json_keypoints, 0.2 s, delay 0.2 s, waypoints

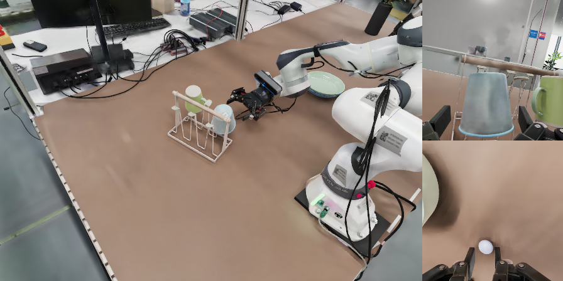R 434 -868 24, 37 0 -93, -50 84 -20, 30. L 424 577 118, -2 100 2, 98 2 19, 88. Camera -56 1150 762, 48 -47 -74, -63 -77 7
{"right": {"points": [389.7, -868.4, 135.3, 446.8, -888.9, 28.8, 421.9, -846.9, 19.0]}, "left": {"points": [427.0, 457.5, 115.5, 477.2, 578.4, 128.4, 371.3, 576.4, 107.4]}}

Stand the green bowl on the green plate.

{"right": {"points": [363.9, -906.9, 178.6, 429.5, -915.0, 75.4, 402.0, -874.1, 66.9]}, "left": {"points": [426.6, 456.7, 115.4, 477.0, 577.4, 129.1, 371.2, 575.8, 108.1]}}
